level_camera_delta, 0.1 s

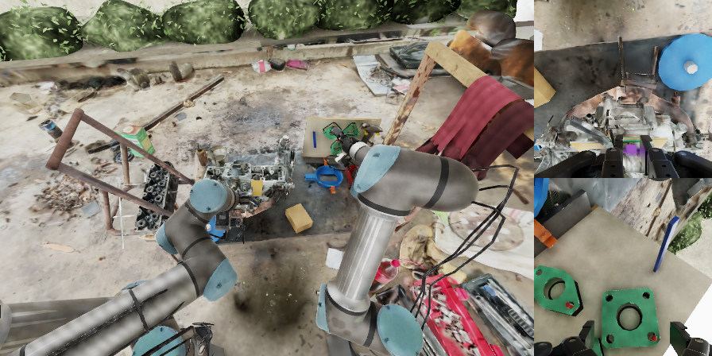R 312 704 828, -22 32 92, -65 -75 11, 79. L -131 682 454, 3 86 52, -100 2 3, 20. Camera 924, -1 77 63, 100 2 0

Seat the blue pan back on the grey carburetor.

R500500500500500500499 L498499496500500500499
